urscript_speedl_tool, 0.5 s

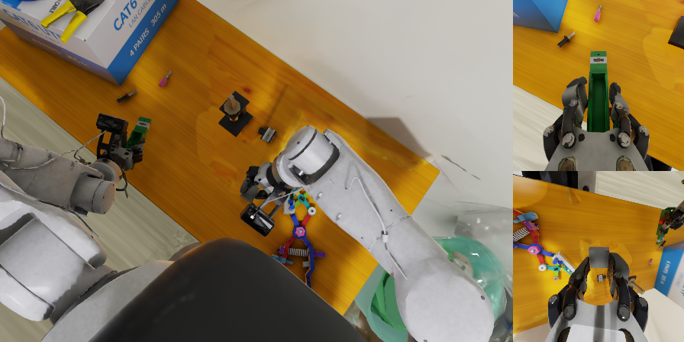R -11 828 163, -49 86 -11, -76 -37 53, 32. L -349 945 328, 14 66 74, 97 5 -23, 37. Camera 1039, 0 97 25, 100 0 0

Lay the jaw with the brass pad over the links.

speedl(in_tool([0.001, -0.001, 0.001, 0.00, 0.00, 0.00]), a=5) # right
rq_move(212) # right
speedl(in_tool([0.018, 0.110, -0.050, -0.55, -0.16, 0.43]), a=5) # left
rq_move(210) # left
